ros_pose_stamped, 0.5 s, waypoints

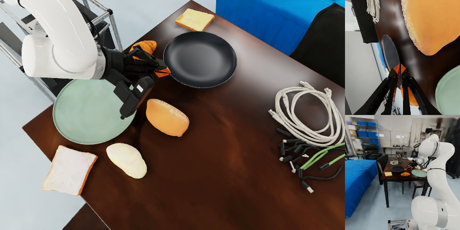R 754 45 40, 26 75 -61, -21 -58 -79, 6. Camera 1087 -282 633, -31 33 -89, 74 68 0
pose: {position: {x: 0.7535, y: 0.0448, z: 0.0395}, orientation: {x: -0.885, y: 0.152, z: -0.070, w: 0.434}}
gripper: {position: 0.0055}

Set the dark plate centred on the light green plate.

pose: {position: {x: 0.7222, y: -0.0223, z: 0.1131}, orientation: {x: -0.878, y: 0.181, z: -0.090, w: 0.434}}
gripper: {position: 0.0000}
